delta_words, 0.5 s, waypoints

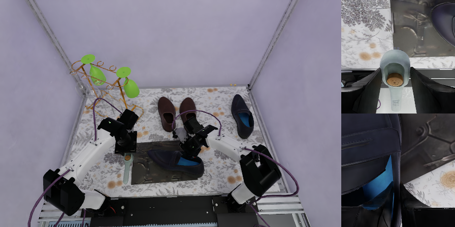R 88 897 348, -41 91 3, 53 21 82, 8. L -202 812 331, -1 98 18, 100 0 3, 42. Camera 973, 0 83 56, 100 0 0

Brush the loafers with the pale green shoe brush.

R left 13 up 30 near 9 tipaway 12 cw 12 close 8 L left 2 up 2 near 1 tipnear 1 ccw 2 tipleft 1 close 42
